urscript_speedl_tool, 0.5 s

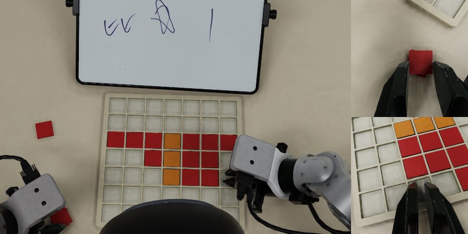R 98 850 261, -69 70 19, 26 -1 97, 8. L -160 849 197, 48 83 30, 53 0 -85, 24. Camera 864, 2 92 39, 100 -2 0

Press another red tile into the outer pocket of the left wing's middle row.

speedl(in_tool([0.000, 0.000, 0.000, 0.00, 0.00, 0.00]), a=5) # right
rq_move(230) # right
speedl(in_tool([0.042, -0.009, -0.013, -0.09, -0.06, 0.09]), a=5) # left
rq_move(215) # left
